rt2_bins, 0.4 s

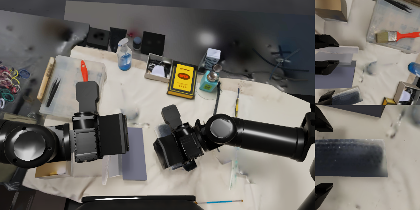R 267 -165 16, 0 0 -100, 33 -94 0, 99. L 291 69 165, 21 -7 -97, 7 -99 9, 30. Camera 150 6 846, 33 -14 -93, -4 -99 13

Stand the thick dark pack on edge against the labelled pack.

0 128 130 129 128 128 128 190 134 127 150 110 125 133 76
